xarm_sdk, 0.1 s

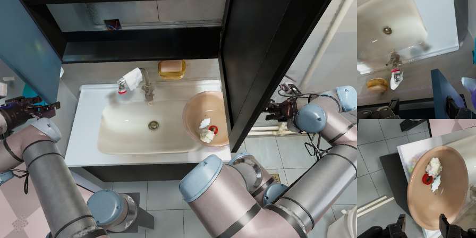R 342 -315 228, 33 46 -82, 26 80 55, 54. L 325 486 392, 74 -31 -59, 39 92 1, 72. Camera -98 32 1008, 48 1 -88, -2 -100 -2
right.set_servo_cartesian([341.8, -315.0, 227.5, 146.5, 8.3, 156.5])
right.set_gripper_position(529)
left.set_servo_cartesian([324.6, 485.6, 392.4, 179.3, 53.9, 156.2])
left.set_gripper_position(695)

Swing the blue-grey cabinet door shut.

right.set_servo_cartesian([341.8, -315.2, 227.4, 146.5, 8.3, 156.5])
right.set_gripper_position(532)
left.set_servo_cartesian([337.0, 469.9, 391.2, 179.9, 54.0, 157.7])
left.set_gripper_position(697)
